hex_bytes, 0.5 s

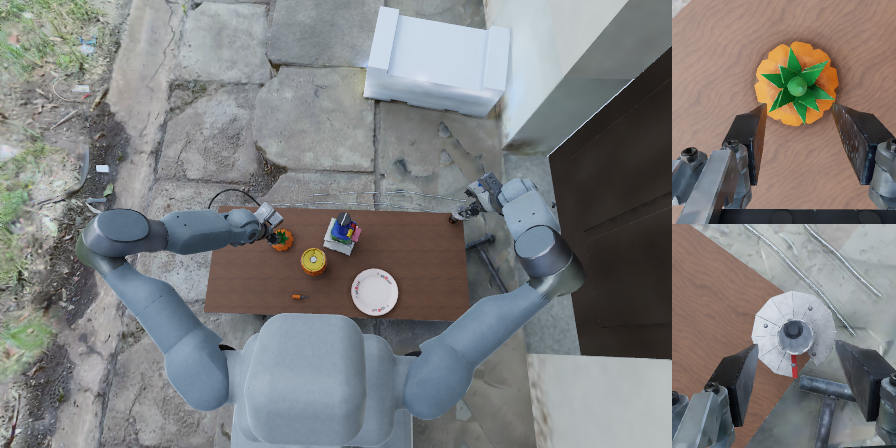R 464 1242 461, -16 96 21, 81 0 59, 53. L -225 1276 376, 15 97 19, 75 1 -67, 43. Camera 1529, 0 95 31, 100 0 0

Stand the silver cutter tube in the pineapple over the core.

7FF7FD8A58008008007B580080080080080080093C
